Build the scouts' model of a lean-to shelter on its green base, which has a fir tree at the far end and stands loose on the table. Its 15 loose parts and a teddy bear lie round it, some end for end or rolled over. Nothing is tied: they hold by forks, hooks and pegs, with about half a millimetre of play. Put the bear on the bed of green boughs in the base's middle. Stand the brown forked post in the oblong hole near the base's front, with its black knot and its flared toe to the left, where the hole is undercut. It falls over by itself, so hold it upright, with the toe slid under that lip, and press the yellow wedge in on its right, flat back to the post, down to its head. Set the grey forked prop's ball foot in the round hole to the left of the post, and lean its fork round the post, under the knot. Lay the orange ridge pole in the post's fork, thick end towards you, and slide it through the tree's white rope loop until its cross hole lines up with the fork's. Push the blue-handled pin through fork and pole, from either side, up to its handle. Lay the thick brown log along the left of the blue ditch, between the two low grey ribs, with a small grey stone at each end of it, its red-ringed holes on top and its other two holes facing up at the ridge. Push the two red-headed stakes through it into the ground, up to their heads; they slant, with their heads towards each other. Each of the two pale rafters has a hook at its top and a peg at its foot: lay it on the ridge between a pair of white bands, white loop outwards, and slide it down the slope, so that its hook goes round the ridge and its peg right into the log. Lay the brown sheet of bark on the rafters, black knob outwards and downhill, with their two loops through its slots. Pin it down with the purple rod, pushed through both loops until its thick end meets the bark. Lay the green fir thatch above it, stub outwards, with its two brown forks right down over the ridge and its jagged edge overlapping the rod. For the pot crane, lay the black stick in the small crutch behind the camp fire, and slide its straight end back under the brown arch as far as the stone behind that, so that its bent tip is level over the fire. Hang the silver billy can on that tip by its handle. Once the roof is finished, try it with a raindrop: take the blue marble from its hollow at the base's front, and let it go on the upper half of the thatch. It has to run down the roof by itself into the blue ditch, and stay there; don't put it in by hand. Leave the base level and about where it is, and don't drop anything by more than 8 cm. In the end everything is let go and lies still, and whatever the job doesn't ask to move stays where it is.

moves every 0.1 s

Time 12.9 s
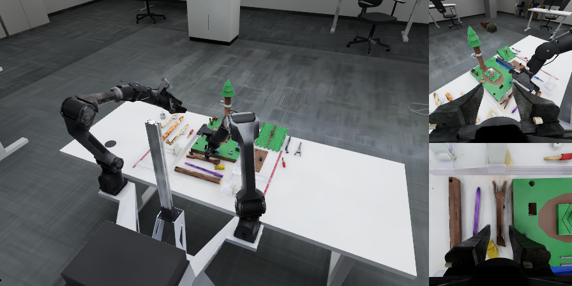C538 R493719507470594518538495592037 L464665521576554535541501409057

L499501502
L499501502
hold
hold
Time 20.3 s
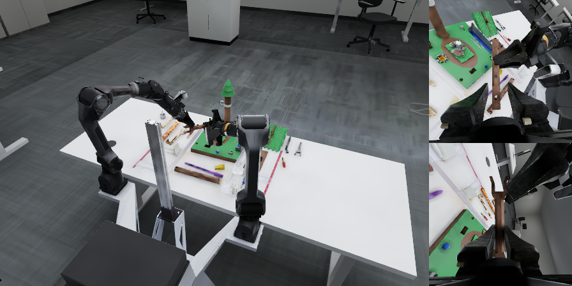C538 R489681513435529571490405530017 L474679506567574496535464414038

L511513503500499498500
L509512502
L508511502
L508510501
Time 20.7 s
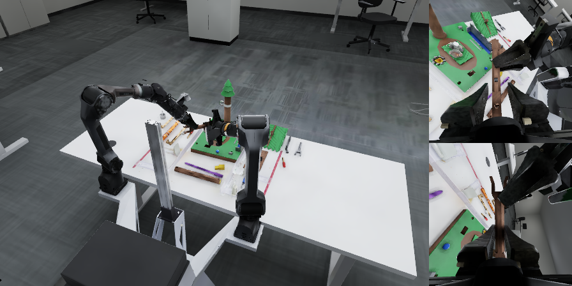C538 R489681513435529571491405530018 L477681507568573496534464413038

L506509501
L505509501
L505509502
L504507502500498500487
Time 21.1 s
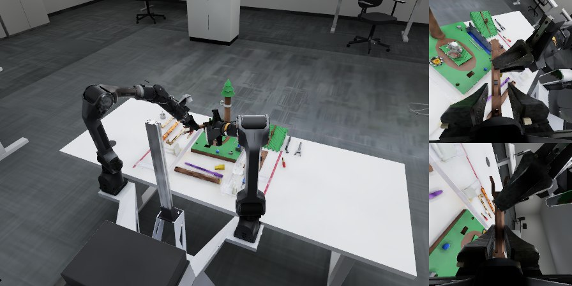C538 R489681513435529571491405530018 L479683507568573496534464413035

L502506501499498500487
L501505501499499500493
L500505501
L500505501
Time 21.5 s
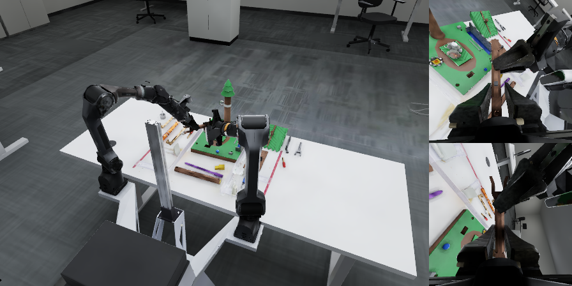C538 R489681513435529571491405530018 L479683507568573496534464413026

L500504501
L500503501500499500475
L500502501500499500475
L501500500500500500483
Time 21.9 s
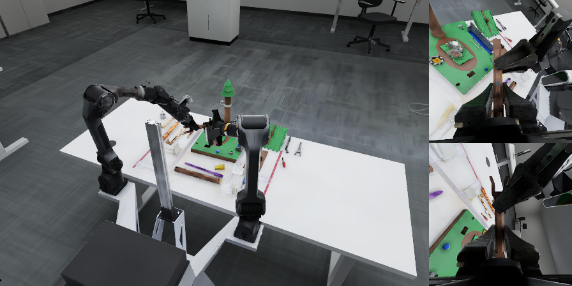C538 R489681513435529571491405530018 L479684507568573497535464414017

L501500499500500500484
L501500499500500500484
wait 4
R500500500500500500514
hold
R500500499500500500515
R500500500500500500505 L498500502
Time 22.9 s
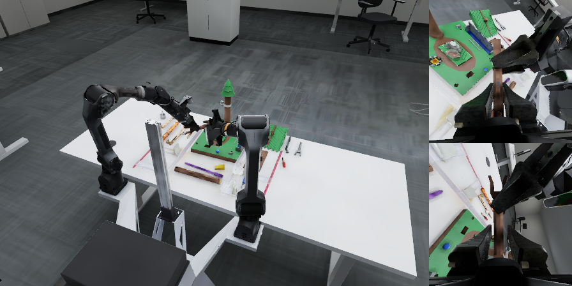C538 R489681513435529571491405531032 L480684506568573496534464413017

L498500503
L498500503
L499500502
hold
R507497492
R514494485
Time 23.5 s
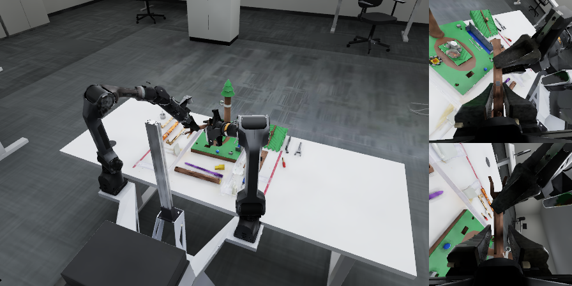C538 R490681512435529571491405531033 L480684507568574496535464414017

R522489482500502500500
R528486484501504500500
R539479502504515501500 L501499502495496500490
R549473519507526502500 L502499504490492500490
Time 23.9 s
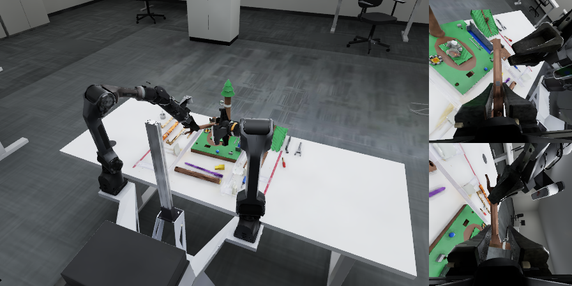C538 R499675509441526576495404528033 L480685507567574496537462415017

R563470529507536504506 L505499508480483500490
R575470532505543505506 L509498510473478500490
R581477522500545508506 L511498512468474501490
R584483513497545510500 L512498512465472502490
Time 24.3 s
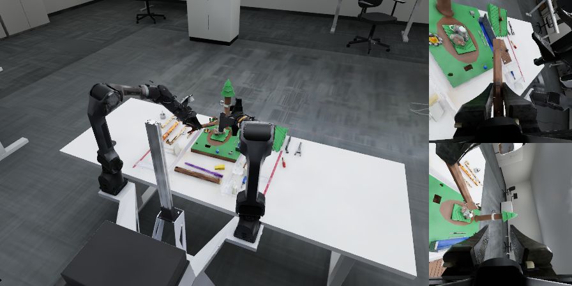C538 R520665518478518596513403521041 L482685510568573492557442442017

R581493499493543514505 L511498512464471503490
R577500490490541516500 L511498511464471503490
R565510478486537521505 L510499511464471503490
R554517471484533525500 L510500511464472503490
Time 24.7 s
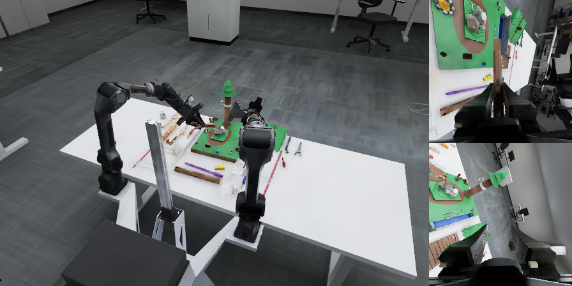C538 R543664515518528594541411519047 L486686514568572486572431491017

R534523465482526531505 L510500512463472504490
R517526463482521535500 L510500512463472505490
R494523464484513539506 L509500511463472506490
R479519466486508541500 L508501511463472506490
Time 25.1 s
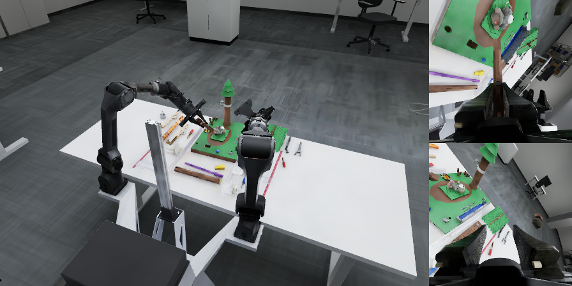C538 R547670504523552582576438518053 L490687519569570480570443542017

R459506472491499542505 L507501511463473506490
R446496477495493543500 L507501511463473507490
R446485483500490537500 L508501508464475508490
R452479486503490532500 L509502506465476508490
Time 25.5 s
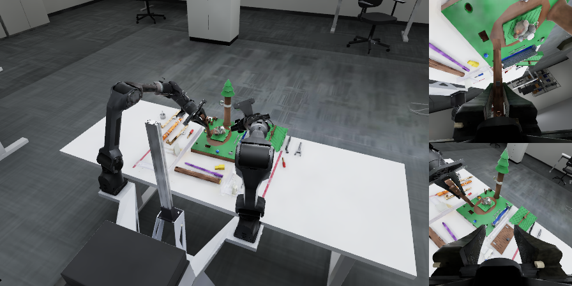C538 R532668497493560580595479524057 L492688524570567474555474580017

R465479490504492523500 L508502503470480507490
R475482493504493516500 L507503501475484506490
R487490495503496509500 L503508502484490504490
R493496497501497504500 L500514504492494502490
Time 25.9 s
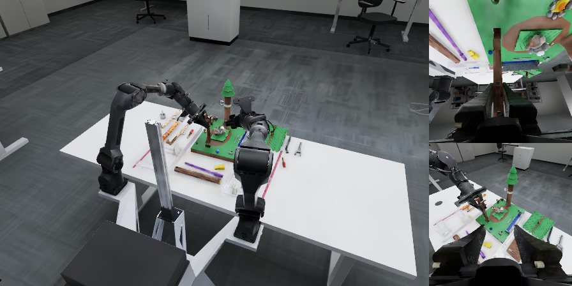C538 R525663495479553582596496527057 L494691526570565470539500592017

R497499497 L498512504497497500490
R499500498 L497509504
R499500498 L498505503
R499500498 L499502502
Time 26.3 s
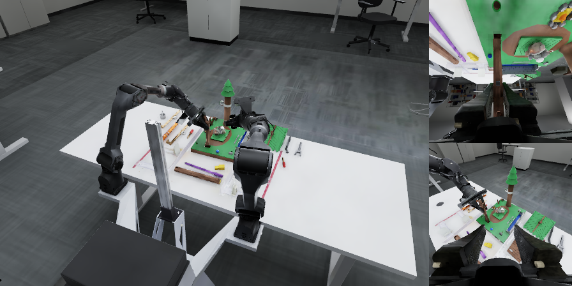C538 R525663495479553582596496527057 L494694527571564470537502593017

R499500498
hold
hold
hold
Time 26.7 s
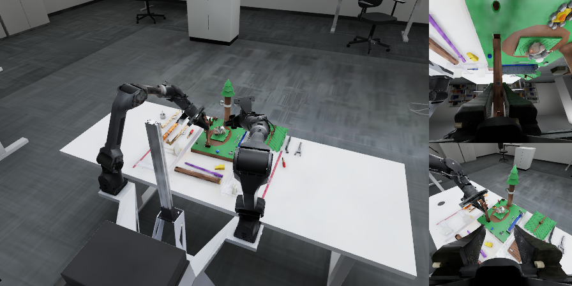C538 R525663495478553582596496529057 L494694527571564470537502593017

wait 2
L500501500
L500502500
L500503500
L500503500501501500490
